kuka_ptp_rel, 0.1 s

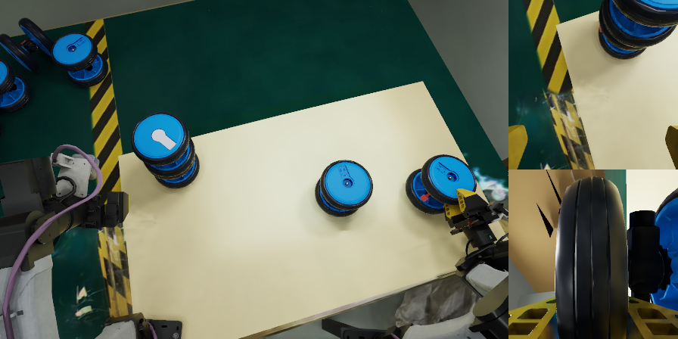R joints -47 112 40 65 -67 90, 376 -489 129, 94 34 -5, -9 9 -99, 33. L joints 14 77 97 -83 6 12, 274 358 304, 46 1 -89, 0 -100 -1, 94. Camera 109 26 956, 35 2 -93, 5 -100 0

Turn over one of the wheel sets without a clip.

R: PTP_REL {A1 -0.01, A2 0.79, A3 -0.30, A4 0.65, A5 0.06, A6 -0.51}
R: GRIP(0.0)
